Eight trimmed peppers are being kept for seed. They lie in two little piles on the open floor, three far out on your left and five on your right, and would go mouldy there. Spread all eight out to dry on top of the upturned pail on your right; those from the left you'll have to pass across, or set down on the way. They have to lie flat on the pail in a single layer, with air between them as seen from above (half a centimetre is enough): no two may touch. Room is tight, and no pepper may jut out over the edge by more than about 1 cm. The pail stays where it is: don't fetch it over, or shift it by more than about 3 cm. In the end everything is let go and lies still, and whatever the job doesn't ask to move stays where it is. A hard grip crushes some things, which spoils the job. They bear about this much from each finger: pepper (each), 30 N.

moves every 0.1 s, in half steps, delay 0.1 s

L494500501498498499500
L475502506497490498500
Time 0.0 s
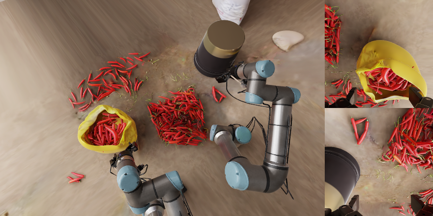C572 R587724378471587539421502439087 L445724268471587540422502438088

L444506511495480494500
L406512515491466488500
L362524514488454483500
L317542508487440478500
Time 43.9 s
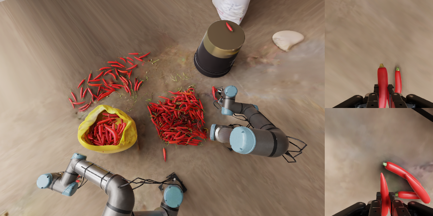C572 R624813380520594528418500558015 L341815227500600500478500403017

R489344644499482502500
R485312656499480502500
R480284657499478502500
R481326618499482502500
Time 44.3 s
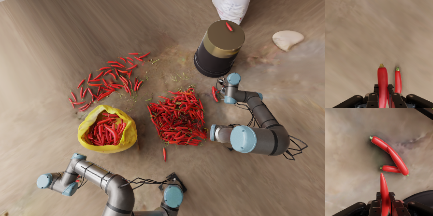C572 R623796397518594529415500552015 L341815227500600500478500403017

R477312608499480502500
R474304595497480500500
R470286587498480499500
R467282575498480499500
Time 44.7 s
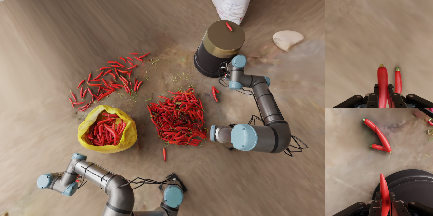C572 R620773411515594530411500545015 L341815227500600500478500403017

R467294558500482500500
R473324540499484502500
R479368524499488502500
R485414514499492502500
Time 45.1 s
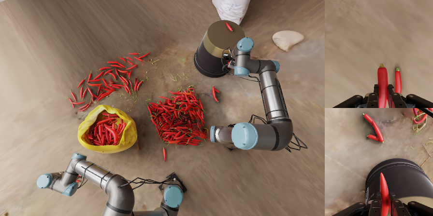C572 R617749419513594531408500538015 L341815227500600500478500403017

R491450506
R493474502
R497488500
R498496499
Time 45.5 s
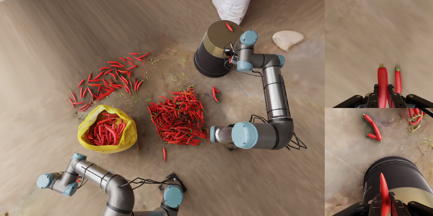C572 R616740420512594531407500536015 L341815227500600500478500403017

hold
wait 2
R500496507
R498486529500496500500
R496472562500494500500
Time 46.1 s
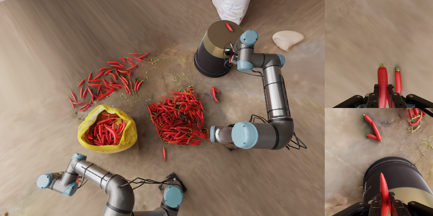C572 R615740421512595530407500536015 L342815227500600500478500403017

R495460601500490500500
R493450640501486498500
R491444673501482498500
R489446699501478498500
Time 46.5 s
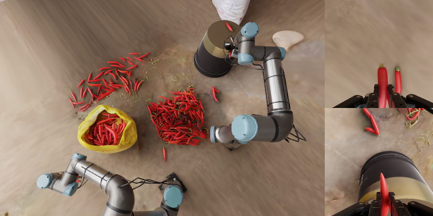C572 R615735431511594531405500532015 L342815227500600500478500403017

R487452718500476500500
R484464725500476500500
R485478724502476501500
R484492712503476500500
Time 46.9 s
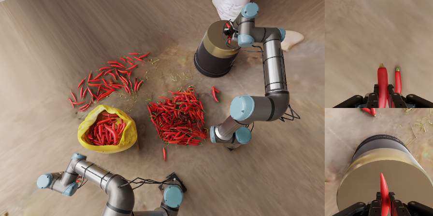C572 R613729456508594532403500523015 L342815227500600500478500403017

R484506695503478500500
R484514668501480498500
R487518638500484500500
R490518600500488500500
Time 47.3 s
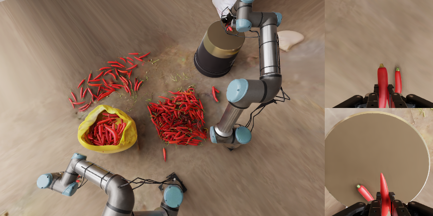C572 R612728480505594534401500514015 L342815227500600500478500403017

R492514564500492500500
R495510536
R496508519
R498506509
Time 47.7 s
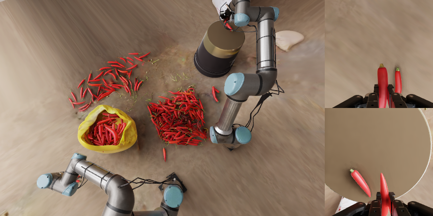C572 R611730489503594534400500510015 L342815227500600500478500403017

R499504504
hold
hold
hold
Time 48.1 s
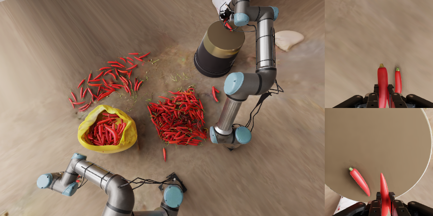C572 R611730490503594534400500509015 L342815227500600500478500403017

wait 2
L510494503500502500500
L539476512500508500500
L583452519500516500500
L634428528500526500500
L684410530500536500500
L731404525500544500500
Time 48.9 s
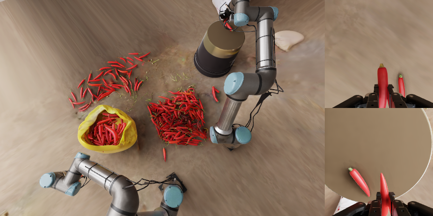C572 R610731490503594534400500509015 L350810229500600500472500404017

L690426517500536500500
L714436505500540500500
L730450492498542499500
L753464479498546499500
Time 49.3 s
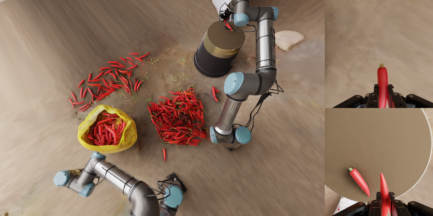C572 R610731490503594534400500509015 L375800231500600500457500410017

L703478479498536499500
L700494470498536499500
L682506464500534500500
L668514463500532500500
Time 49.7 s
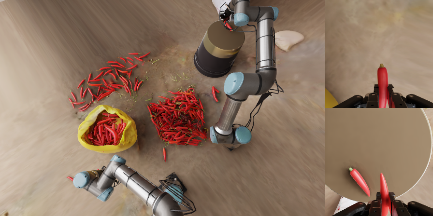C572 R611730490503594534400500509015 L401796229500600499442499418017

L635516466500526500500
L591514475500518500500
L554510485500510500500
L529506492
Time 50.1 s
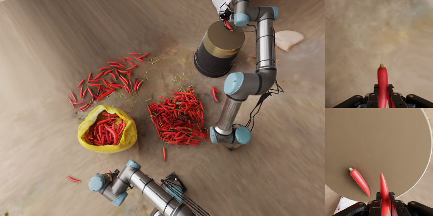C572 R611730490503594534400500509015 L418798225500600499434499425017

L512504497
L506502499
hold
hold
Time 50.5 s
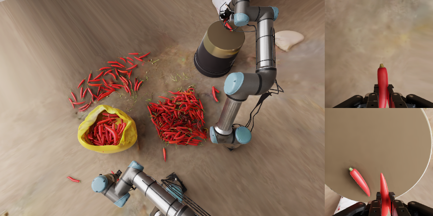C572 R611730490503594534400500509015 L421798224500600499433499426017

hold
L504500505500502500500
L516502522500506500500
L535506546500512500500
L561510575500518500500
L586516602500526500500
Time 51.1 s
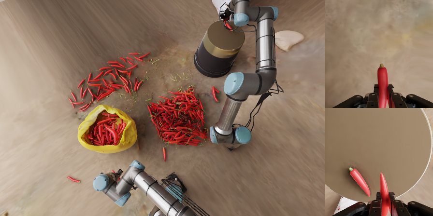C572 R611730490503594534400500509015 L423799227500600499431499428017

L615520621500532500500
L640524630500540500500
L663530629500544500500
L681534622498548499500
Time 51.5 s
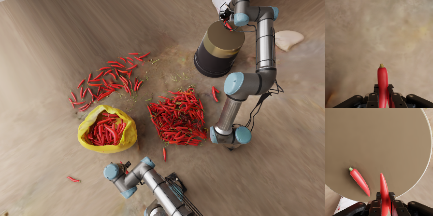C572 R611730490503594534400500509015 L435801241500600499422499438017

L691538608498550499500
L697542590498550499500
L696544572498550499500
L689544551498548499500
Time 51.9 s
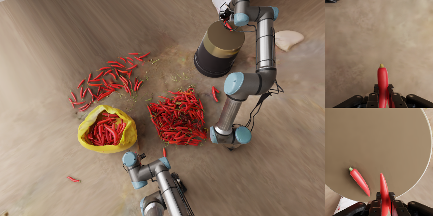C572 R611730490503594534400500509015 L458805255500600499411499455017

L674544535500546500500
L653542519500542500500
L631538508500538500500
L604532501500530500500
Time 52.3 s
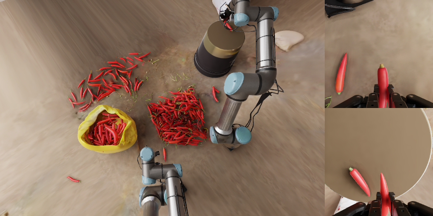C572 R611730490503594534400500509015 L479811260500600498404499473017

L574524498498522499500
L547514498498514499500
L527508498498508499500
L513504500
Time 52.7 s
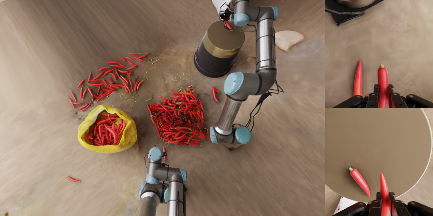C572 R611730490503594534400500509015 L489814260500600498401499484017

L506502499
hold
hold
hold
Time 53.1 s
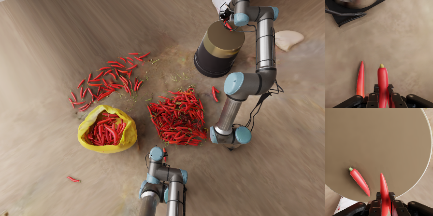C572 R611730490503594534400500509015 L491814260500600498401500485017

hold
R499512502 L500510500
R498522503500502500500 L500522500
R498534503 L500532500
R498540503500504500500 L500538500
R498544503 L500542500
R499544502 L500544500
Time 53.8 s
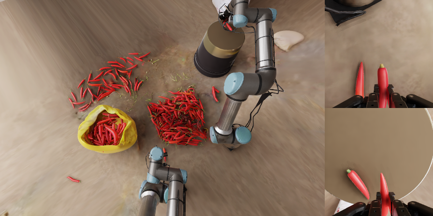C572 R610734491503594534401500510015 L491817260500600497401500485017

R500542500 L499544502
R498542499 L499544502
R498542499 L499544502
R498542499 L500544500
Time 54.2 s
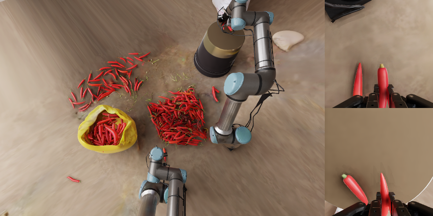C572 R610740491504594533401500511015 L491823260500600497401500485017

R498536499 L500538500
R500530497 L500534500
R500520497500500500509 L500524500503500500508
R500510497500500500509 L500514500503500500508
